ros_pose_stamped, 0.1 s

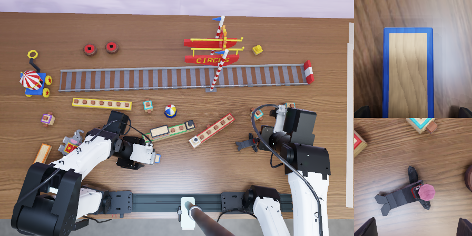R 205 -282 168, 41 -6 -91, -16 -99 -1, 48. L 155 121 19, -10 -49 -86, -98 19 1, 60. Camera 40 21 912, 28 -2 -96, 0 -100 2
right_pose: {position: {x: 0.2052, y: -0.2817, z: 0.1682}, orientation: {x: 0.973, y: -0.081, z: 0.214, w: 0.014}}
right_gripper: {position: 0.0478}
left_pose: {position: {x: 0.1552, y: 0.1212, z: 0.0194}, orientation: {x: 0.616, y: -0.744, z: 0.163, w: 0.203}}
left_gripper: {position: 0.0598}

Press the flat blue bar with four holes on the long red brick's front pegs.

right_pose: {position: {x: 0.2054, y: -0.2817, z: 0.1682}, orientation: {x: 0.973, y: -0.082, z: 0.214, w: 0.014}}
right_gripper: {position: 0.0473}
left_pose: {position: {x: 0.1590, y: 0.1200, z: 0.0184}, orientation: {x: 0.623, y: -0.738, z: 0.166, w: 0.200}}
left_gripper: {position: 0.0597}
